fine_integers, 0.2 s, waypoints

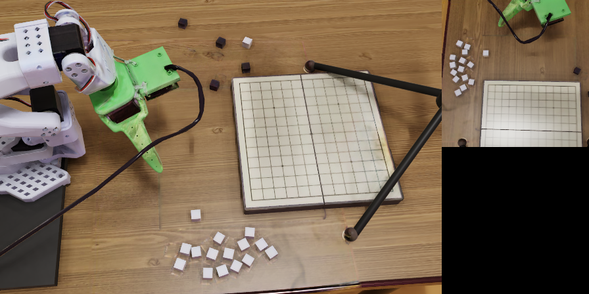R 120 20 50, 26 6 -96, -33 94 -3, 80. Camera 190 -262 526, 4 45 -89, 100 -8 0
12007,2032,4984,-4814,28325,219,8031

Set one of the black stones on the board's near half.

15780,7378,5205,-7425,28312,667,4149
